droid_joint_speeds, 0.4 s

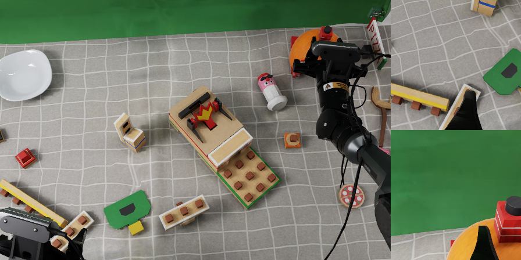R joints 7 126 -79 31 -32 -21, 608 -272 107, 96 -14 -26, -15 -99 -1, 46. L joints 2 48 -33 -25 39 36, 242 249 169, 65 -24 -72, -34 -94 0, 58. Camera 94 41 929, 38 -3 -92, -7 -100 0

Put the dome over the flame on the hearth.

[-0.02, 0.10, -0.16, 0.02, 0.06, -0.04, 0.55, 0.00, 0.00, 0.00, 0.00, 0.00, 0.00, 0.42]
